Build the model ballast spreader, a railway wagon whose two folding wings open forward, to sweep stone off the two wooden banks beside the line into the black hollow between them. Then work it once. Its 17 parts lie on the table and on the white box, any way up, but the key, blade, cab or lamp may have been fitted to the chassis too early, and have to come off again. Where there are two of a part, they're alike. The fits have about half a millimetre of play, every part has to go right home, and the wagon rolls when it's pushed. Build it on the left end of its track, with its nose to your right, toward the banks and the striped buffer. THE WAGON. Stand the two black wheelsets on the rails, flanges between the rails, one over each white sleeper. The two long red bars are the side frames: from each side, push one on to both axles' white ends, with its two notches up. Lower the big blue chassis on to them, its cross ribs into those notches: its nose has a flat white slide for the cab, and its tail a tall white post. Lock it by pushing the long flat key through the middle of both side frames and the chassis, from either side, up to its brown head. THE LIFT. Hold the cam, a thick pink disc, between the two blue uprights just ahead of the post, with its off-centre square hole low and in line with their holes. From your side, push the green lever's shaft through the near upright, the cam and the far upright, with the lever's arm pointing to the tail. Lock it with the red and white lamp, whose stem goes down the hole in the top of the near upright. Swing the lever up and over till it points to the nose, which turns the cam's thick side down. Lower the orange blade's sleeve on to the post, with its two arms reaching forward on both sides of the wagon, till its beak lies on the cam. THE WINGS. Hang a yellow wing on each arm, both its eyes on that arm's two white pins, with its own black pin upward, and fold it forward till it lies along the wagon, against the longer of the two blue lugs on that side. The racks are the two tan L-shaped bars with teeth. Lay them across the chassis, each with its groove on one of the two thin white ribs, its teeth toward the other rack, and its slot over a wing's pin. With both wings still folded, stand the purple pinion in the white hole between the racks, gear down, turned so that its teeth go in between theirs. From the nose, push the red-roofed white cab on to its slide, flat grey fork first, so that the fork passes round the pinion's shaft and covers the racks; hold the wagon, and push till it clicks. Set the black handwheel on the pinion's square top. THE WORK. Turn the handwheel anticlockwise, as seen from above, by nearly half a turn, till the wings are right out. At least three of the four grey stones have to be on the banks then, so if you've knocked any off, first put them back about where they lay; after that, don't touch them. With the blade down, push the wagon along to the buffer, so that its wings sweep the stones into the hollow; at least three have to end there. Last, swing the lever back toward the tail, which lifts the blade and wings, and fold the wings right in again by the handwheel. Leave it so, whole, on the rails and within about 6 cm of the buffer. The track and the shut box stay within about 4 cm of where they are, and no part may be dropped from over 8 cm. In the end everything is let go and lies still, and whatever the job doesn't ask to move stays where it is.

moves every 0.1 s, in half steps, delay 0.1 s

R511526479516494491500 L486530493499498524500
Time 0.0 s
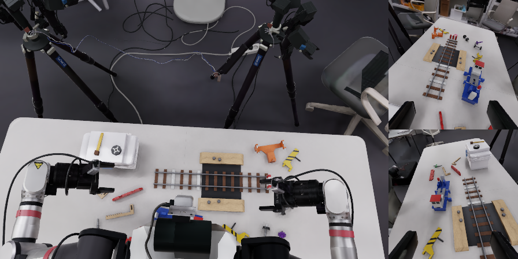C568 R556771289413549504513515598087e600733223 L421769305590544505514483402087e374729238

R520554457529490483500 L471560485498496550500
R527574441547480470481e494476424 L465568482499494566500e465420476
R531582434562472459481e490464410 L465566482500494574500e463408488
R531580432560464451469 L467568474497496568500
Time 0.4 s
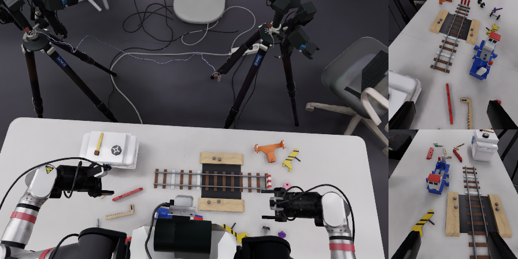C568 R561783281422561510500484599074e598732212 L415780304566575510525491404087e370720236

R529572436558460449478 L469566476499498560500
R527568443556456449468 L483538485498500532500
R527570443551454447478e458474426 L500510492498502508500
R525570443543450444484e459474436
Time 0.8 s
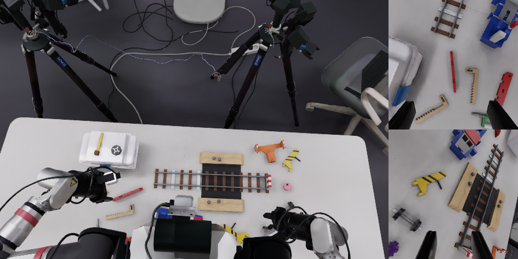C568 R567799268445581521457452576034e591728195 L409791300537592510529498404087e367711237

R525574437537448442494
R523584439533448444500
R523592435525450447500
R508588466514466465500
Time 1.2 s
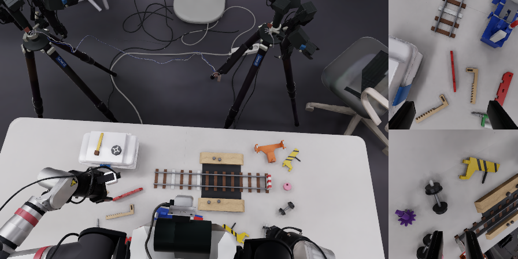C568 R574816256474592530414464537024e581725184 L409791300537592509529498404087e367711237

R492584498505482482500
R491546512504492492500
R494512504
hold
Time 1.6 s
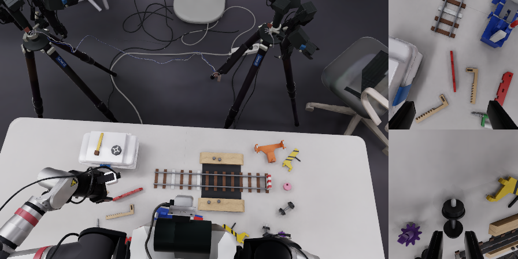C568 R574828254482593531406474524024e576731184 L410791300537592509529498404087e367711237

hold
R496522506
R493544514
R489544519
R491536514
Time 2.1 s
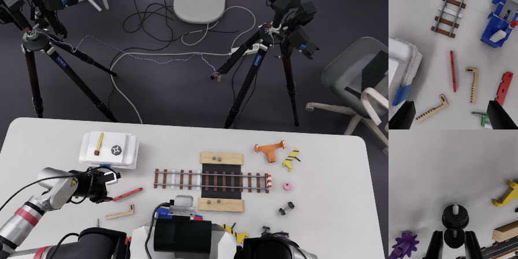C568 R573834256482593531406474524024e575735186 L410791300537592509529498404087e367711237

R494520508
R496510504
R498504502500500500476
R498502500500500500476
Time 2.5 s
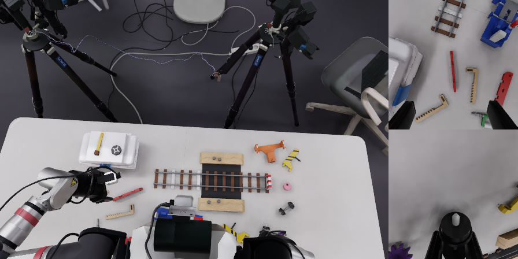C568 R572838257482593531406474524018e574738189 L410791300537592509529498404087e367711237

R498500500500500500489
R498500500500500500494
R498500500500500500494
R498500500500500500494
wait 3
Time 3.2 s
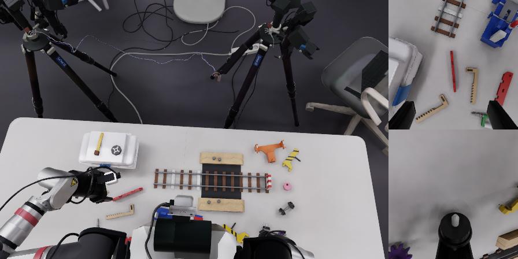C568 R572838258483593531406475524007e574738189 L410791300537592509529498404087e367711237

hold
R498490500
R500480500
R504466500
R506456500
R477444519502502508494
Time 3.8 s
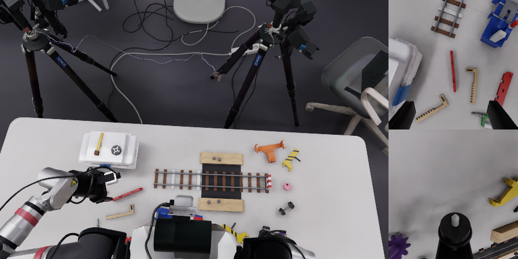C568 R571833258482593531407474524007e574736187 L410791300537592509529498404087e367711237

R448436539503506516494
R421436556503506524494
R405440563503506528494
R395446567503504530494
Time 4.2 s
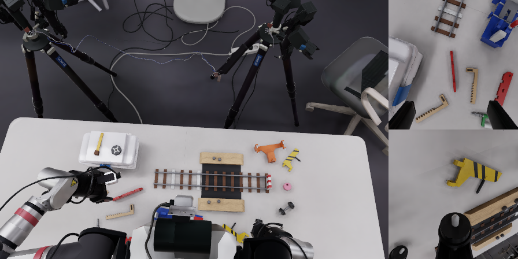C568 R559820266471590533412461528007e574736187 L410791300537592509529498404087e367711237

R391452565501502530494
R387458566499498526494
R385462566499494524494
R383468564499492522494
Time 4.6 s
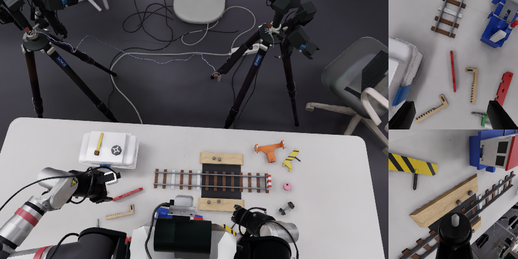C568 R535811279453582533422444529007e570746196 L410791300537592509529498404087e367711237

R381474562497490518494
R379484558497486514494e479552593
R377490558498484510494e479544601
R379504558500482502494
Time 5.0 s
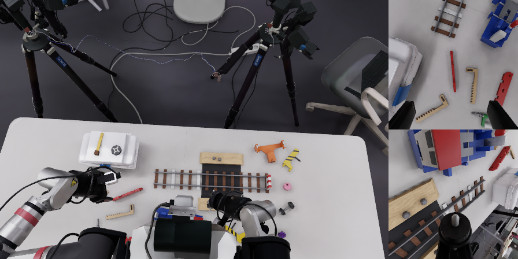C568 R510807291441576527428436525007e565757213 L410791300537592509529498404087e367711237

R379514560500480498494
R387528562504482492494e460520618
R393540567509484486494e462506620
R409560573515486479494
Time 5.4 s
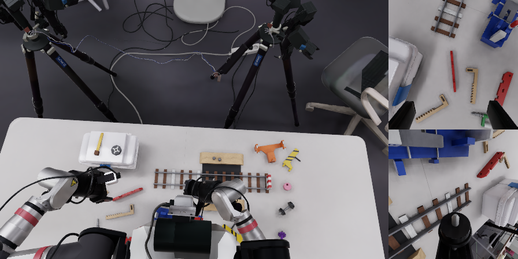C568 R486811304441578520423438515007e555763235 L410791300537592509529498404087e367711237

R416570576519490477494
R443576559515494481494
R464578542511498487494e469482566
R489548521506500494494e496488544
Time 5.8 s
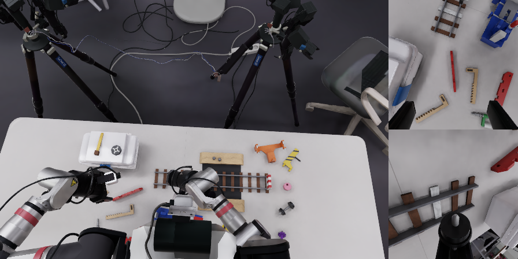C568 R470826318451583526415448504007e542762251 L410791300537592509529498404087e367711237

R500514508
hold
hold
hold
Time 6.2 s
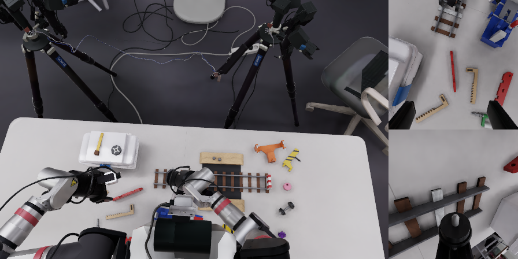C568 R470830319452584527414450503007e542761256 L410791300537592509529498404087e367711237

hold
R502508500
R502514498
R500518498e511492521
R498516498e513490527
R504514502
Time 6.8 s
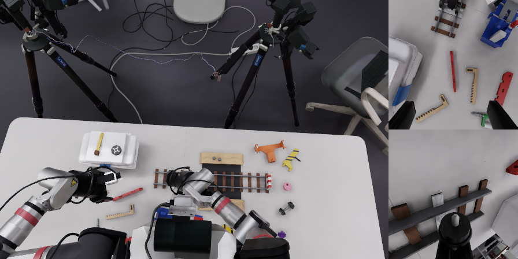C568 R469833319452583528414449503007e543761258 L410791300537592509529498404087e367711237

R502512500
R502506500
Re504496510
Re504496510
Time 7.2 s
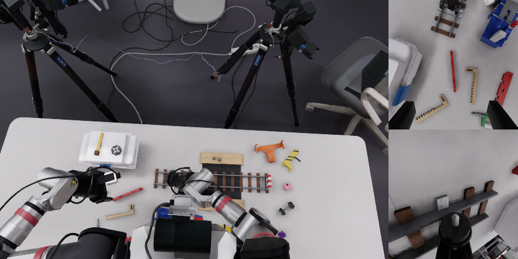C568 R470834319452583528414449503007e543760260 L410791300537592509529498404087e367711237

hold
hold
hold
R500500500498500500517
R500500500498498500517
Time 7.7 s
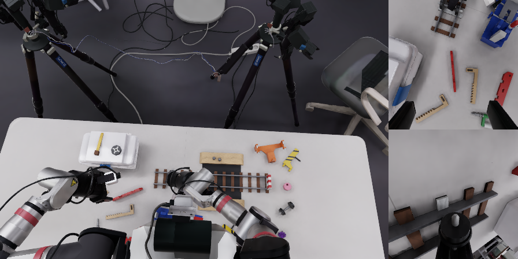C568 R470834319452583527414450503008e544759261 L410791300537592509529498404087e367711237

R502500500500498500513
hold
hold
hold
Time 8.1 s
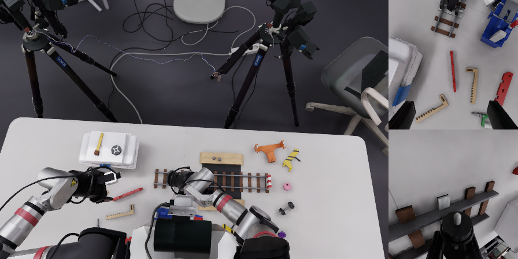C568 R470834319452584527414450502022e545759261 L410791300537592509529498404087e367711237

hold
R506488496
R514476493
R523464489
R529454487
R547442486496504498500e566492497
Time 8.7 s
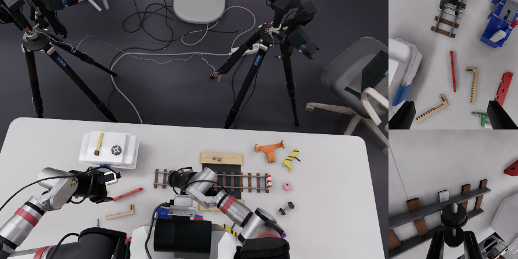C568 R473828317452583527414449502022e550760259 L410791300537592509529498404087e367711237

R563434485494508496500e574486498
R583426484492510494500
R597420481488516495500
R616440488486520493500
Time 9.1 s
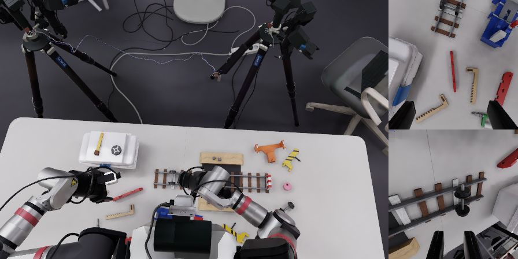C568 R488814313456586524413452511022e565757257 L410791300537592509529498404087e367711237

R626460492484520493500
R636480495484522491500
R634492497483526489500
R636500487481528489500
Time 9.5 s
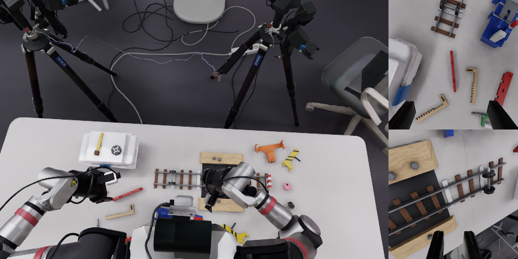C568 R514806311465591520413460530022e581750253 L410791300537592509529498404087e367711237

R633500479481528489500e575442478
R633500469483528487500e575434476
R630498463485526487500
R626500452483528487500
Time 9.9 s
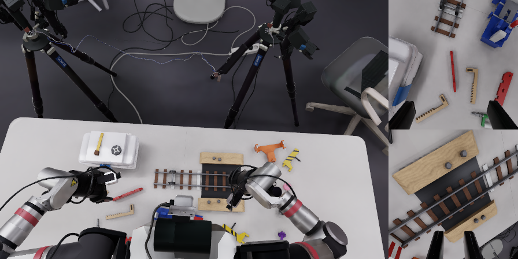C568 R542806306476596514419473552022e596739247 L410791300537592509529498404087e367711237

R626500450485530487500
R626506448487528487500e546432458
R626510448487526487500e540430462
R626522450489524485500
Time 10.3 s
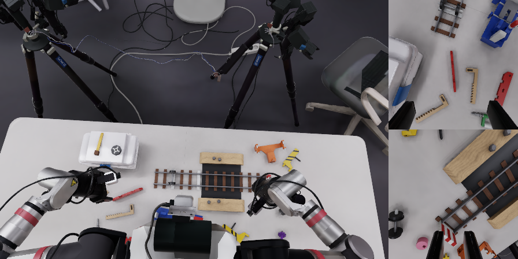C568 R568807296487599507429486569022e605727238 L410791300537592509529498404087e367711237

R624532454491524486500
R614556462491522488500
R607576471494520490500
R563590481496512494500
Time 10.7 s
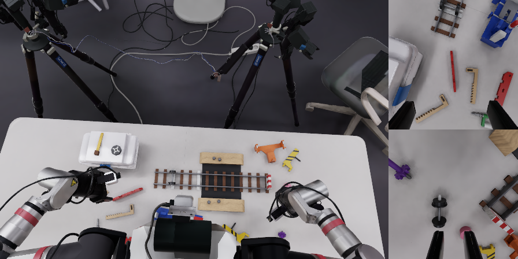C568 R593816287497600502441497581022e607722232 L410791300537592509529498404087e367711237

R528594491496508496500
R504554500
R500514500
hold
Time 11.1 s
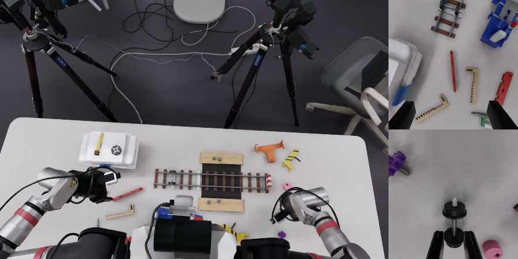C568 R599831285500600500445500584022e603731233 L410791300537592509529498404087e367711237

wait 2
R500518502
R502534500
R498534498
R500528500
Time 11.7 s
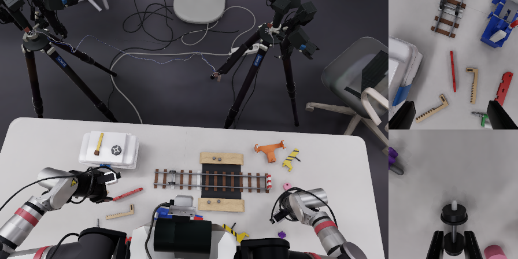C568 R599835285500600500445500584022e602733234 L410791300537592509529498404087e367711237

R498518500
R498510498
R500504500500500500478
R500502500500500500478
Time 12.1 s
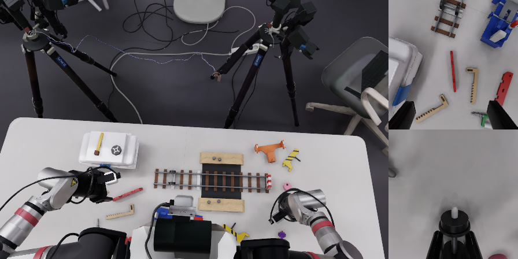C568 R599838285500600500445500584016e600735234 L410791300537592509529498404087e367711237

R498500500500500500490
R498500500500500500494
R498500500500500500494
R498500500500500500494
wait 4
R500490500
R500480500
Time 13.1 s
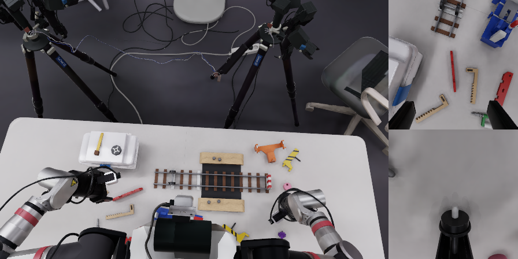C568 R599838285500600500445500584007e601735234 L410791300537592509529498404087e367711237

R506464500
R504454502
R471460513500494500494
R435468523500488502494
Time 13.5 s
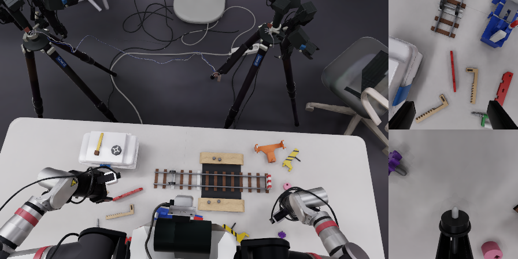C568 R597831285500600500445500583007e603731234 L410791300537592509529498404087e367711237

R404474535502480506494
R390478540502474508494
R382486542502470510494
R382494542502468508494
